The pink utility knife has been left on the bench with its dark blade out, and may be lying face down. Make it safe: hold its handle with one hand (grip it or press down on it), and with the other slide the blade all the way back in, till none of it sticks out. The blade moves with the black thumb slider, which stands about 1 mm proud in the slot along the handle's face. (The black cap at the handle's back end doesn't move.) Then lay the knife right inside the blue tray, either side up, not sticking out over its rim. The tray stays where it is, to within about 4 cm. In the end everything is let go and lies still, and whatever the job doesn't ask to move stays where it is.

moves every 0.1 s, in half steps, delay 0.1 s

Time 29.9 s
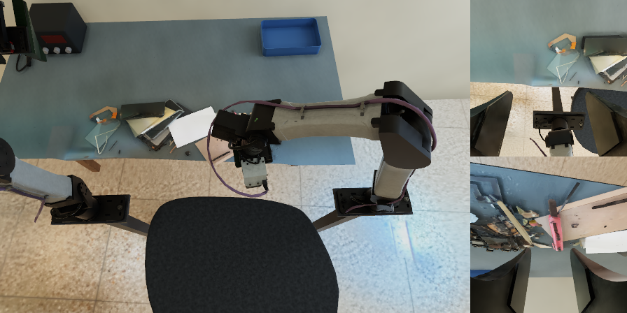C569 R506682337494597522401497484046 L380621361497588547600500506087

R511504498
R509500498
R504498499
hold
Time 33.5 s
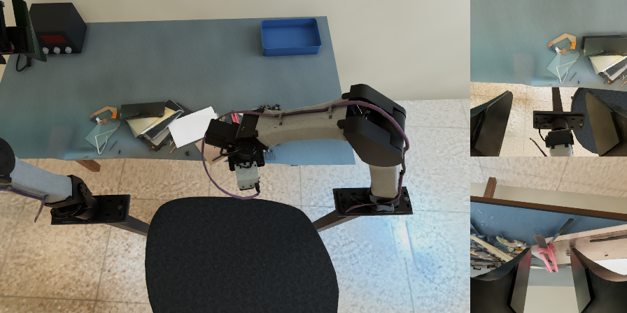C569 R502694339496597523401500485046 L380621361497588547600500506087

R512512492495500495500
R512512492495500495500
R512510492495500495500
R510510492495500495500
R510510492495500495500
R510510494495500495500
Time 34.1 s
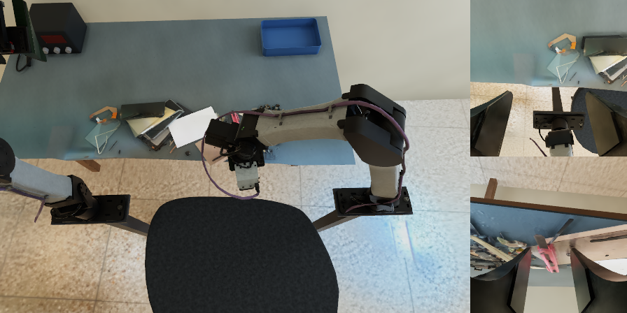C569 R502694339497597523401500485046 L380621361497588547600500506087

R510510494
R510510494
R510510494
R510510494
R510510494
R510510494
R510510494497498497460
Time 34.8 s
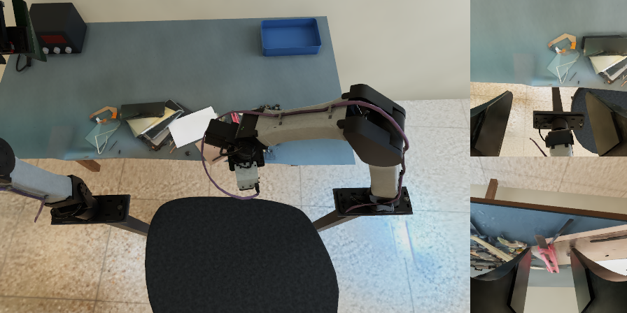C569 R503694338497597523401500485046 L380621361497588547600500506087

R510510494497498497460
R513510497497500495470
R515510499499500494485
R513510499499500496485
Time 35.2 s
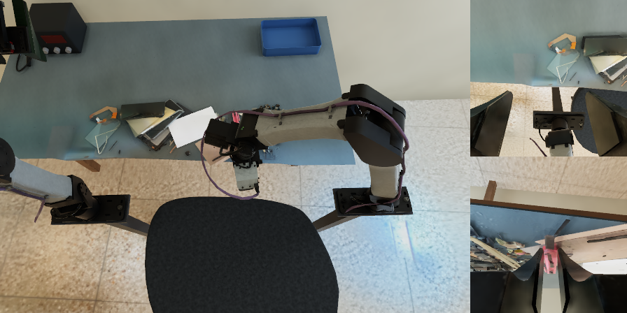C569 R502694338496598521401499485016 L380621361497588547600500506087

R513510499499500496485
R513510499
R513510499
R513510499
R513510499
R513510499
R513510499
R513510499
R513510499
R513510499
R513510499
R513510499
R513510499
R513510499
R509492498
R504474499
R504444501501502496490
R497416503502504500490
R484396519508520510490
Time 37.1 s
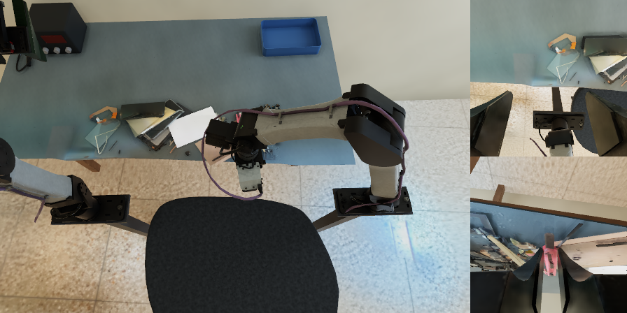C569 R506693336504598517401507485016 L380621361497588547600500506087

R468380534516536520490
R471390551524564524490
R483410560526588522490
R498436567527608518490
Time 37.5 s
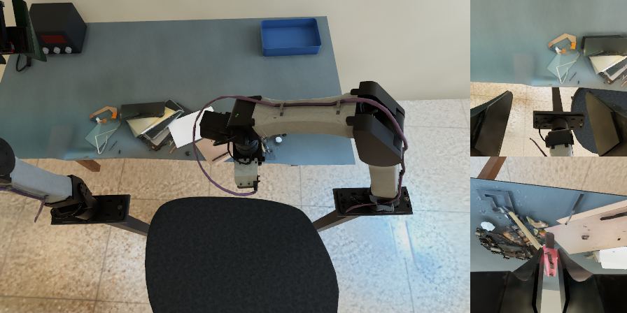C569 R508683336510599514401509503016 L380621361497588547600500506087

R508448569527620516490
R512450568529626519490
R512448566531628519490
R515450561530630521490
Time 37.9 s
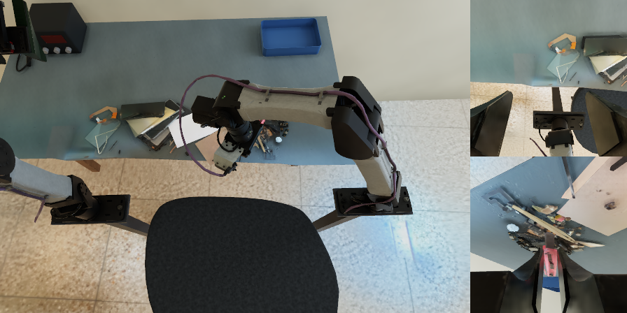C569 R513682342521597509419512557016 L380621361497588547600500506087

R514456556530630521490
R516460550526630520490
R512464550526628520490
R509466551524628522490
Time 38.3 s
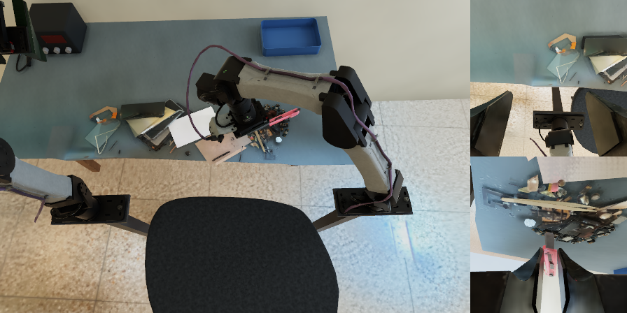C569 R520680348525597500470508595016 L380621361497588547600500506087

R507468553524628520490
R500470555524626520490
R496474558527626518490
R492476564526630514490
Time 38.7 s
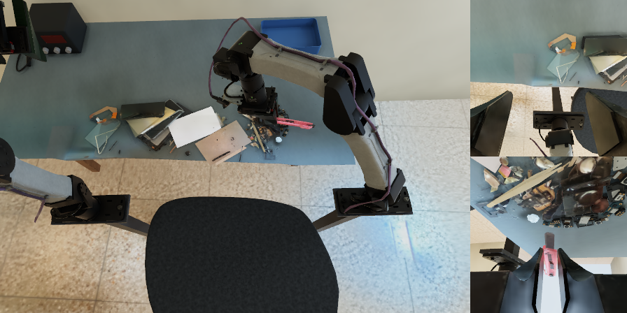C569 R527679352521597486534506594016 L380621361497588547600500506087

R491476572526636512490
R485478581525634509490 L520508504502506500460
R484480584525632509490 L539516510506512499460
R476480591523628507490 L576528518513524499460
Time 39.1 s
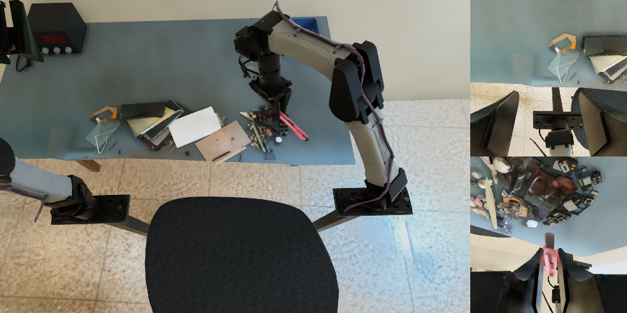C569 R531679357512596476585502552016 L381623362498589546600500504060

R473480596523626507490 L603528524523532499460
R468482610523626507490 L630528534531540497460
R469482616523626507490 L644530545536542495479
R467482626523626507490 L658536557539546490500
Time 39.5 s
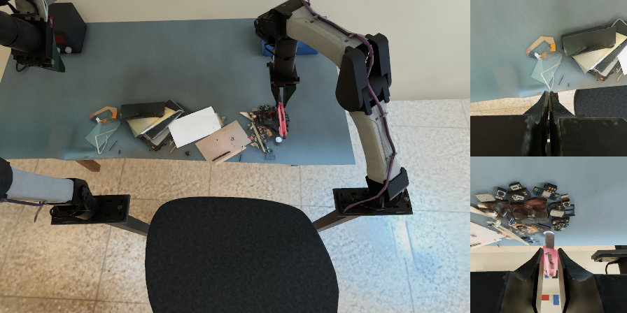C569 R532680365500596471600497491016 L399632363509587548598499482000

R467482634525626506490 L666540565540548486500
R466486636530618504490 L668536567541546482500
R466490636530610502490 L667528569543546481500
R467504622532584503490 L669528571540548476500
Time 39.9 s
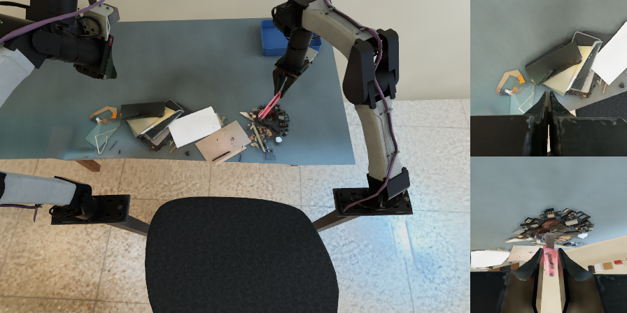C569 R532681375489595471576490436016 L425644369526581552589500455000

R471518606530564502490 L673536570534550475500
R475534589530540502490 L678540567531554472500
R476540581530524504490 L683538560531556472500
R479536577532512505490 L681534552531556470500
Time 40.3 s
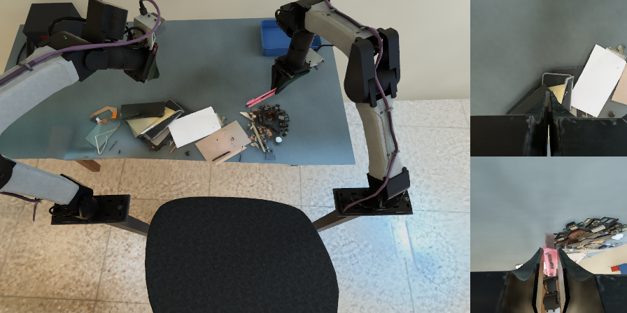C569 R531687381486596474553485416016 L450654377545572552576499435000

R480528575535506508490 L679534545529556469500
R480520573535504508490 L665538530524546473500
R482514572535502508490 L657540520522538476500
R482510572537502508490 L650538508519528480500
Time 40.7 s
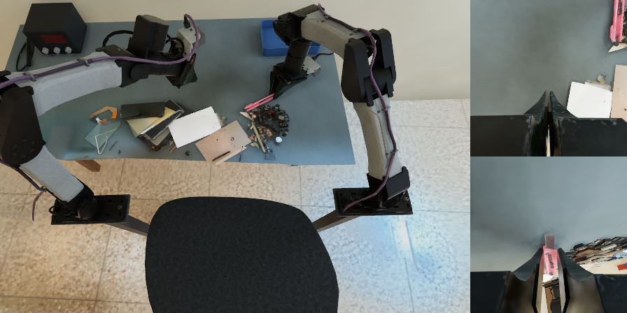C569 R530694381485595473550484415016 L473667381562565544559498419000

R485514570536502506490 L645536503516520481500
R485514570538500504490 L637526511516512481500
R486512573539500500490 L626520521514504483500
R488512573541498499490 L614510533514498485500
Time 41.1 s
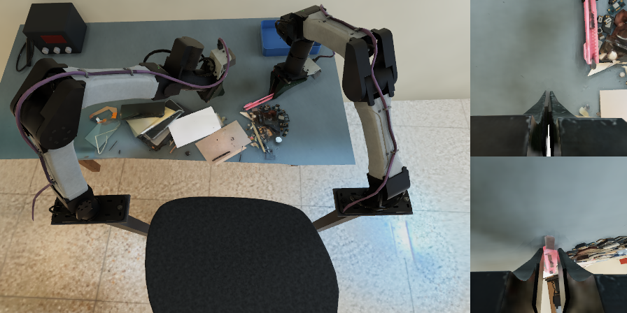C569 R530694381481594472549484414016 L493680379569562538549499413000

R488512573541498499490 L603508537511496486500
R488512573541498499490 L583500532509496488500
R488512573541498499490 L568498527506496489500
R488512573541498499490 L545492520504496491500
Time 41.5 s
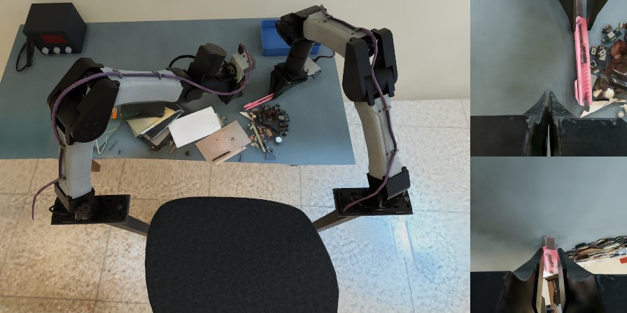C569 R530694381480594472549484414016 L506686382571559539548500412000

R488512573542498497490 L532486515504496491500
R488512573542498497490 L524484511504498491500
R488512573542498497490 L522484511504498493500
R488512573542498497490 L523484509504500493500
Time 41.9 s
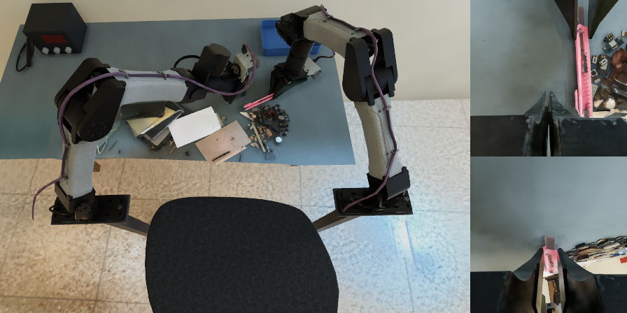C569 R530694381480594471548484414016 L508686383571559540549500413000

R488512573542498497490 L523484509504500493500
R488512573542498497490 L519488506504500493500
R488512573542498497490 L514494503
R488512573542498497490 L508498502
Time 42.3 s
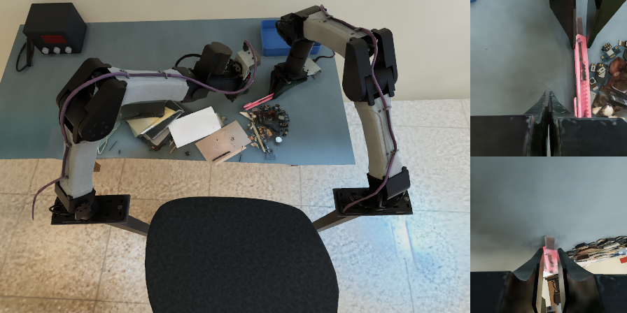C569 R530694381480594471548484414016 L510684384572556541550500413000

R488512573542498497490
R488512573542498497490
R488512573542498497490
R488512573542498497490
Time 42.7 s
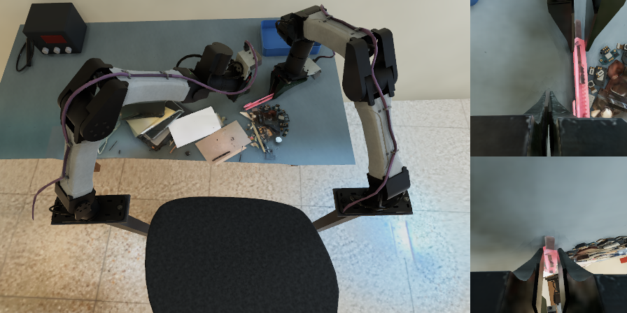C569 R530694381480594471548484414016 L511684384573555541550500413000

R500500500500500500490
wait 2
R499502516511498498490
R499502524517496498490
R498502526517496498490
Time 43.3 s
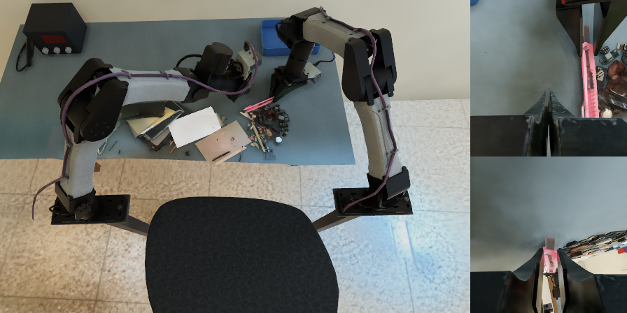C569 R530694378479591465548478415016 L511684384573555541550500413000

R500502527517498498490
R500502529517498498490
R500502527517498498490
R500502527516498499490
R500502527516498499490
R501500525515498497490
R501500523513498499490
R500500520511500498490
R500500520511500498490
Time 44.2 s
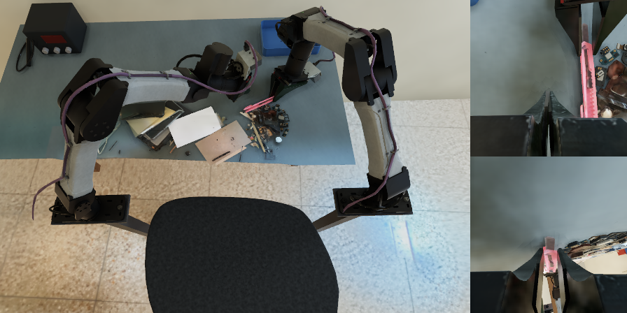C569 R530694378479592466548479415016 L511684384573555541550500413000

R500488520513498499490
R500476520517498498490
R499460524519498498490
R496446528523498499490
R493444533525498499490
R488440536526498502490
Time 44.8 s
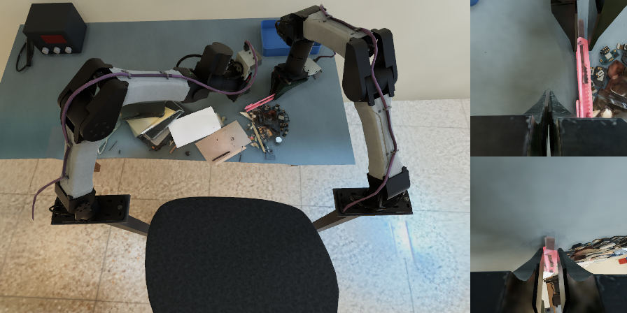C569 R531694381483595472549483414016 L511684384573555541550500413000

R484442537527498506490
R480444537527498508490
R480448537527498508490
R480454535525498507490
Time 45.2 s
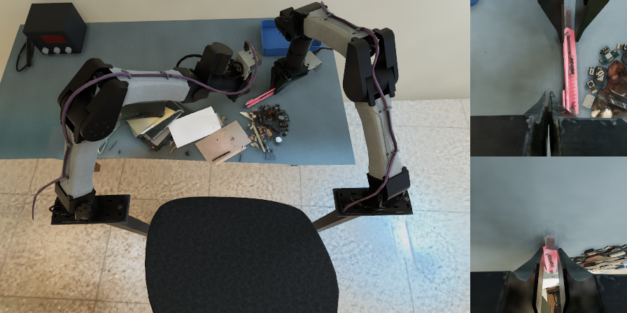C569 R531694387486598483550492414016 L511684384573555541550500413000

R480462526521498509490
R482470519514498509490
R484480509510498508490 L500500498
R488484499507498508490 L501500496
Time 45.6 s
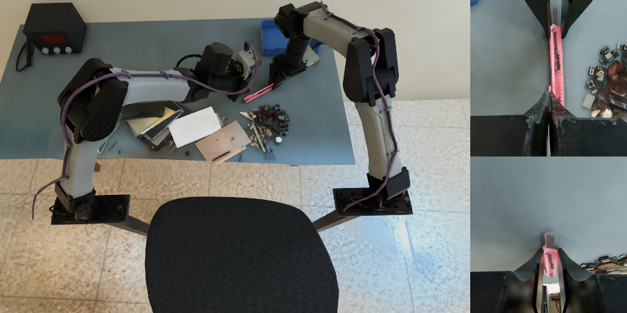C569 R530694392486599491550500414016 L511684384573555541550500413000

R488488497505498507490 L501500496
R488494497503498507490 L502500492
R488500497501498506490 L502500490500498500500
R489504496 L503500488
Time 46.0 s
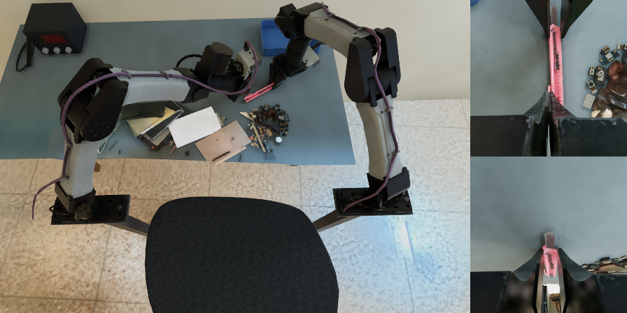C569 R530694392485599493550501414016 L511684384572555541550500413000

R489508496 L501500486
R491514496 L501500484
R491514496 L501500486
R489514496 L499500487
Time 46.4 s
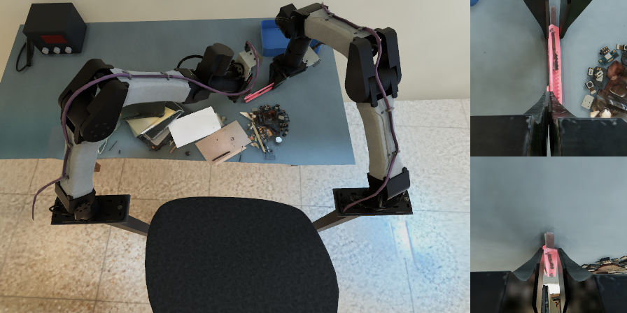C569 R530694392485599494550502414016 L511684383572555542550501413000

R491514496 L498500489
R491514496 L498500489
R489512496 L498500489
R489514496 L498500489
R491514496 L498498491
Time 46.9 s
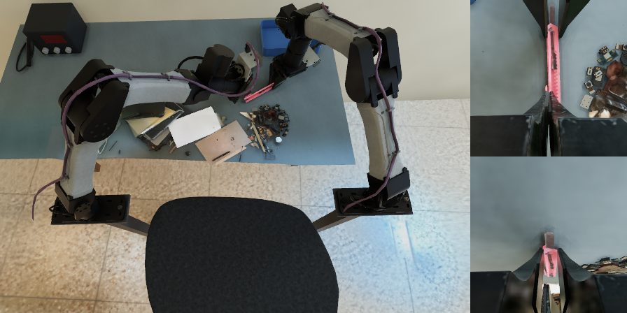C569 R530694392485599494550502414016 L511685383572556542550500414000

R491514496 L499492496
R491514496 L500486500
R489512496 L502484502
R489514496 L502484502
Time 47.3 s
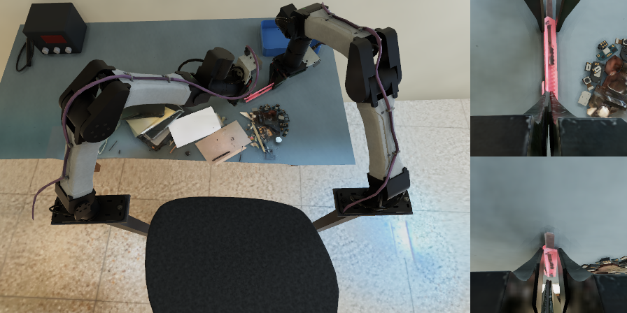C569 R530694392485599494550502414016 L511686382571556541550499414000

R491514496 L502484502
R491514496 L502488502
R491514496 L500494502
R489514496
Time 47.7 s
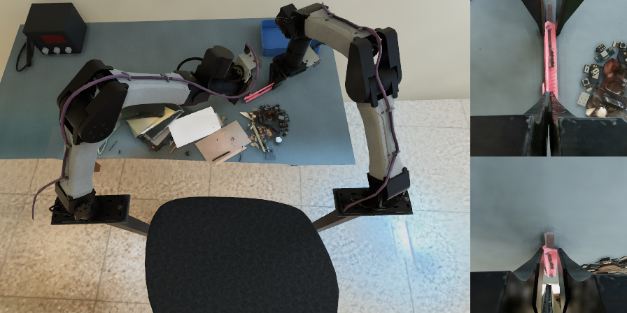C569 R530694392485599494550502414016 L511684382572555542550500414000

R489514496
R491512496
R489514496 L507502506500498502500
R491514496 L516502510
R491514496 L531502517
R491514496 L545506520500496502500
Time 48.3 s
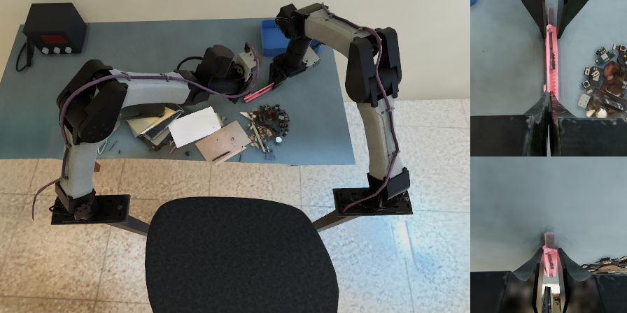C569 R530694392485599494550502414016 L512682383573554543551500414000

R489514496 L547530518495496505500
R491514496 L538566512489496512500
R491514496 L518584504484496517500
R491514496 L508590502484496517500
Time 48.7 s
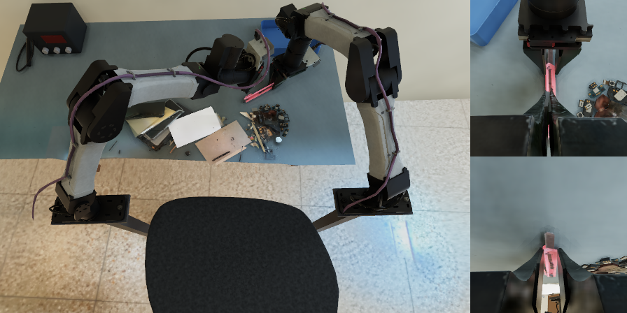C569 R530694392485599494550502414016 L521675387575547546552502415000

R491514496 L505584503486498515500
R491514496 L506574501489498514500
R491512496 L501576496489500514500
R491514496 L497578493488500516500
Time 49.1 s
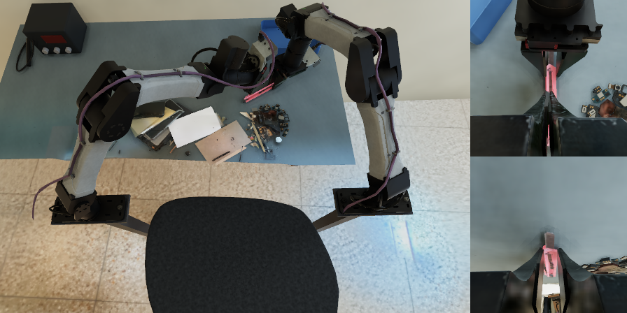C569 R530694392485599494550502414016 L522679389573550546553501415000

R491514496 L497580493489500514500
R491514496 L497580493489500514500
R489514496 L496582491488500516500
R489514496 L496580491489500514500
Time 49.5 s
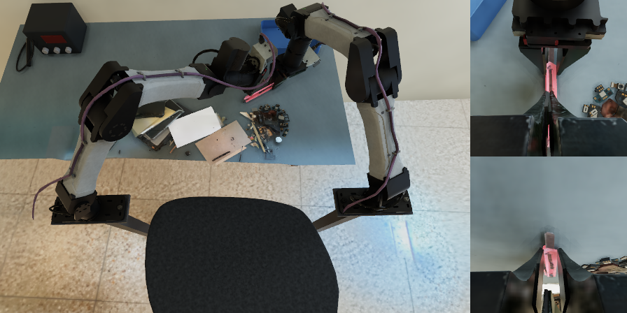C569 R530694392485599494550502414016 L522681389573551546553501415000

R491512496 L496576491489500514500
R491514496 L495572493489500514500
R491514496 L495568493489500512500
R491514496 L495566493489500512500
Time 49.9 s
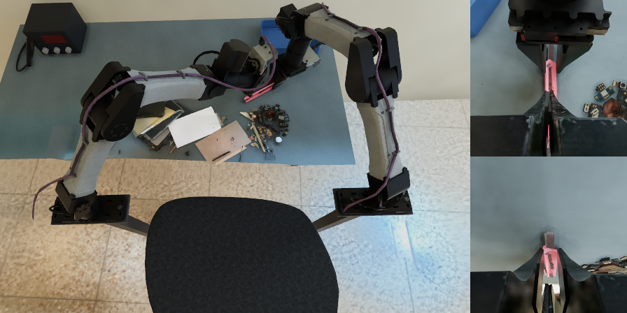C569 R530694392485599494550502414016 L522683388572552546553501415000

R491514496 L495566493489500512500
R491514496 L495566493489500512500
R489514496 L493560492491500512500
R489514496 L493542492494500509500
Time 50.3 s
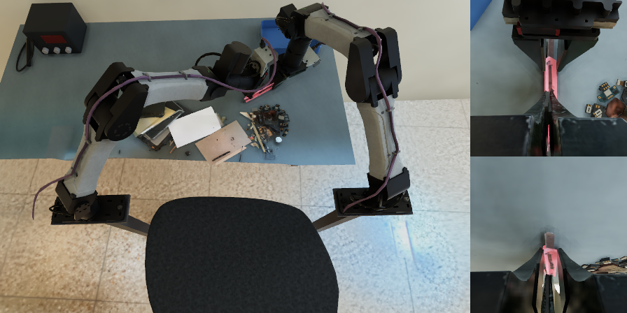C569 R530694392485599494550502414016 L522687388571554545553500415000

R491512496 L497522493497500505500
R491514496 L495520493497500505500
R489514496 L495520495497500505500
R491514496 L493520494495500505500
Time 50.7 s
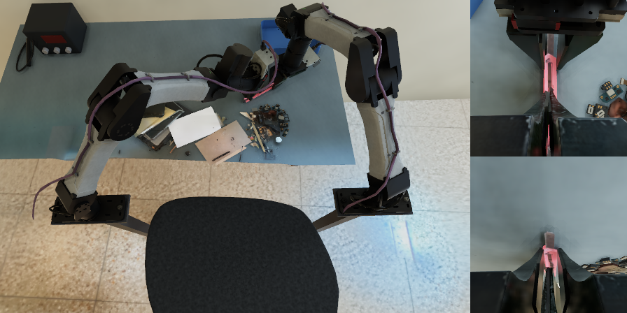C569 R530694392485599494550502414016 L522688388571555545553500415000

R491512496 L493520494495500505500
R491514496 L493520492495500505500
R489514496 L493520494
R489514496 L493518494
R491514496 L495518495
R491514496 L495518495
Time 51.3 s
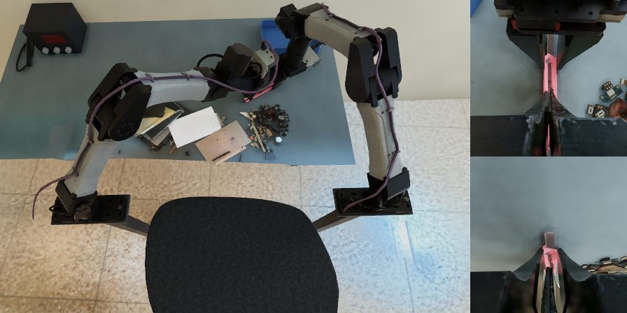C569 R530694392485599494550502414016 L522688388570555544553500415000

R491514496 L495516495
R489514496 L495516495
R489514496 L495516495
R491514496 L495516495
R491514496 L495514495
R491514496 L495514495
R489512496 L495514495
R491512496 L495514497
R491514496 L495514495
R491514496 L495514495
R491514496 L488532491494500507500
R489512496 L481548486492498510500
R491514496 L474562480488498516500
R491514496 L467576474486498519500
R491514496 L463584472483498521500
R491514496 L460592469482498525500
R491514496 L453594463482498525500
R491514496 L445596459480498526500
R491514496 L436598453480498526500
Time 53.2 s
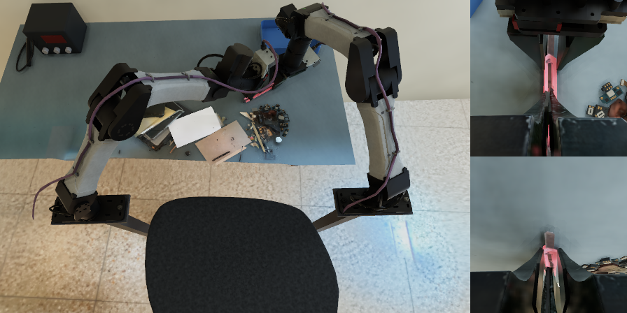C569 R530694392485599494550502414016 L523688388570555545554500416000

R491514496 L431596450480500528500
R489514496 L422598444477500532500
R491514496 L415600439474500535500
R491514496 L412598436474500535500
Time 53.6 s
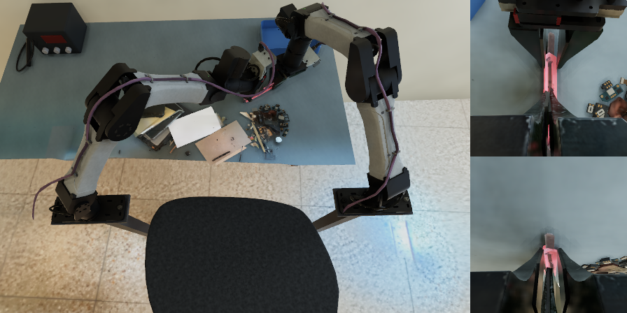C569 R530694392485599494550502414016 L521688388571552546554500416000

R491514496 L408598435474500535500
R489512496 L406598435474500535500
R489514496 L406596435474500533500
R491514496 L406596433472502533500
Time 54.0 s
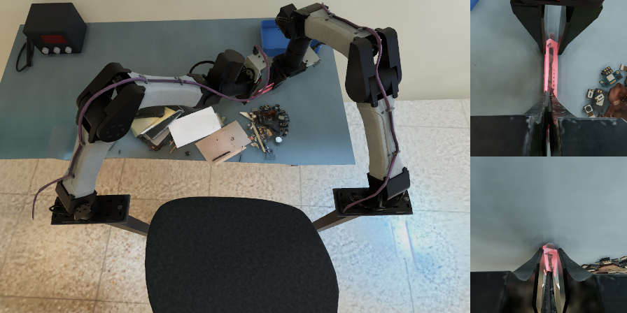C569 R530694392485599494550502414016 L517688385571553547555501417000

R491514496 L406594433472502533500
R491514496 L419588441475502531500
R491514496 L429580448475502529500
R491514496 L445560459480502524500
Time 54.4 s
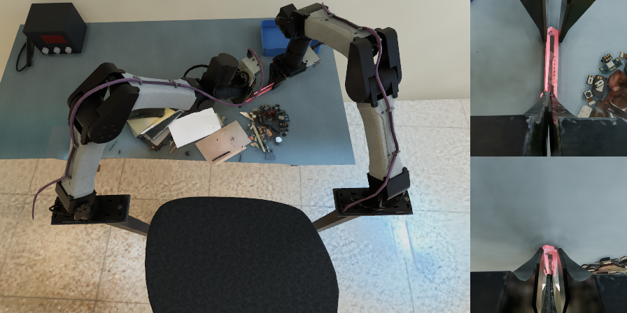C569 R530694392485599494550502414016 L514688383570552548556501417000

R491514496 L458540468484504517500
R491514496 L463510474490504510500
R490514498 L470478477497504503500
R491514496 L466470476495504505500
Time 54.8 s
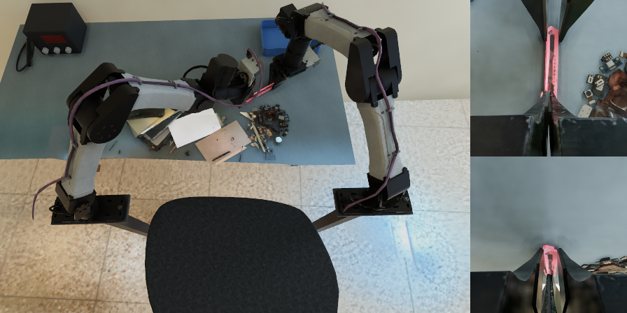C569 R530694392485599494550502414016 L513688383571552548556501417000

R491514496 L467462481495504505500
R491514496 L458436487
R491514496 L441414489
R491514496 L428392491
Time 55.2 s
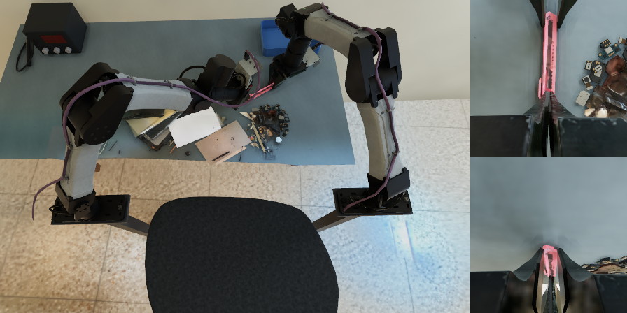C569 R530694392485599494550502414016 L509689379568557545555500417000

R491514496 L423372504506504491500
R491514496 L457360519516504483500
R491512496 L474350525523506478500
R491514496 L499360524526508475500
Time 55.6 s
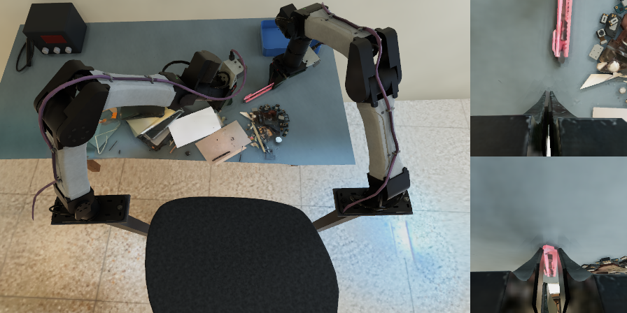C569 R530694392485599494550502414016 L496688376562567541557497418000

R491514496 L491356521526508475500
R491514496 L499362524526508473500
R491512496 L504364529528506473500
R491514496 L514370530528506473500
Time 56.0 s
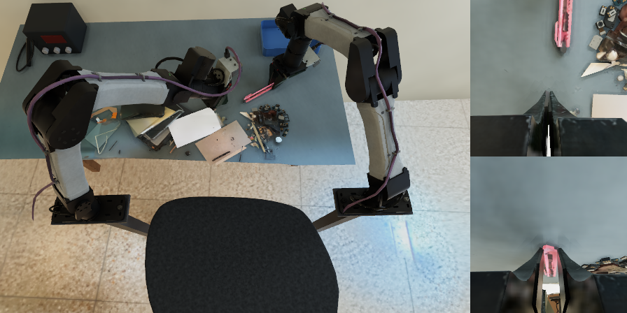C569 R530694392485599494550502414016 L493685375562568539556496418000

R491514496 L516376528528506473500
R491514496 L519376527528506473500
R491512496 L518376529528506473500
R491512496 L518380529528506473500
